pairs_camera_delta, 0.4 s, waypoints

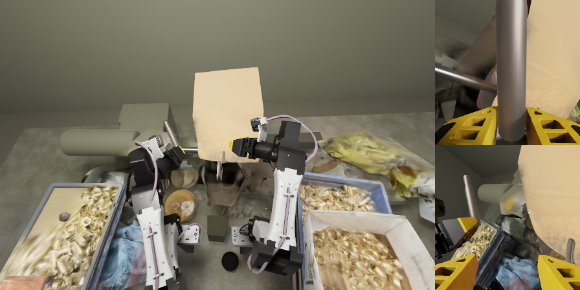R 65 -4 692, -80 -21 57, 59 -4 81, 48. L -148 21 743, 36 -51 78, 76 -32 -56, 21. Camera 1120, -1 -55 -84

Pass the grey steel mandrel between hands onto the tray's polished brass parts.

R: position x=+5 y=+0 z=+2 rotation rx=-0.4 ry=+1.9 rz=+1.1 grip=+1 | L: position x=-130 y=-3 z=-7 rotation rx=-6.5 ry=-18.9 rz=-10.4 grip=-17
